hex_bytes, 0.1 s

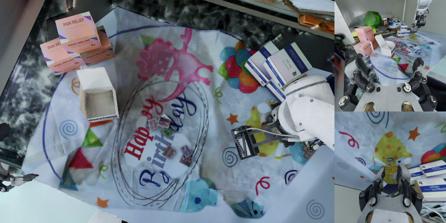R 257 854 129, 0 100 0, -30 0 95, 33. L -319 797 76, 82 -6 56, 56 0 -83, 120. Camera 921, 0 98 20, 100 0 0

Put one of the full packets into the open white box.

8868138098007FB799AD2800800800800800800000
